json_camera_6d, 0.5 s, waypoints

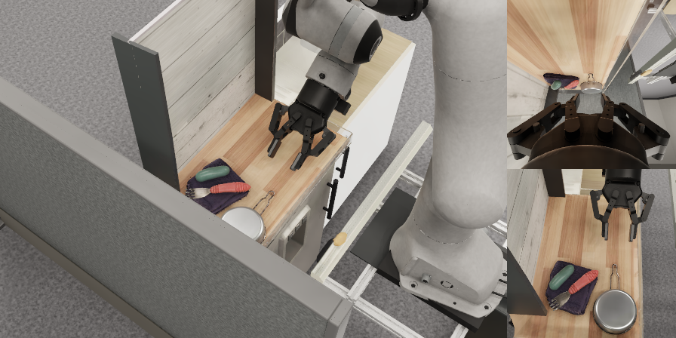R 63 -25 1262, -49 87 8, 81 49 -33, 45. Camera 1109, 0 -57 -82
{"arm": {"position": [0.063, -0.025, 1.262], "rotation": [0.329, 0.098, 0.939, 0.808, 0.486, -0.334], "gripper": 0.045}}

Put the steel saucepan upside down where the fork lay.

{"arm": {"position": [0.063, -0.026, 1.260], "rotation": [0.332, 0.095, 0.938, 0.806, 0.487, -0.335], "gripper": 0.045}}
